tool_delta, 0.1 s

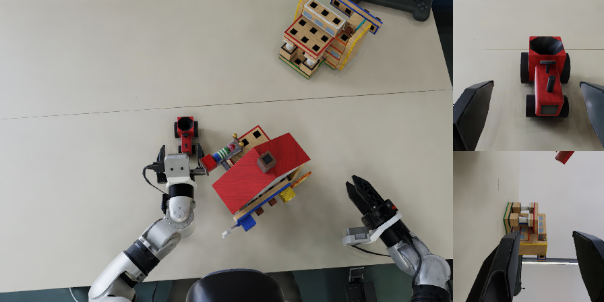R 255 834 206, -57 2 82, -1 -100 2, 44. L -101 904 304, -6 28 96, 100 0 6, 73. Camera 950, 0 95 31, 100 0 0

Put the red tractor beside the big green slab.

R500500500500500500500 L495509502499501501501
